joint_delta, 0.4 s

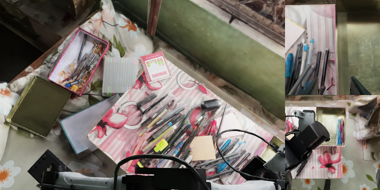R joints -13 78 99 -85 -6 -12, 274 -276 418, 45 0 -89, 0 -100 0, 98. L joints -53 145 115 -38 -24 -47, 390 -180 97, 52 -3 -85, -4 -100 1, 36. Camera 161 77 774, 26 21 -94, 62 -78 0

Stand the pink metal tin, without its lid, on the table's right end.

L492356341528500490501
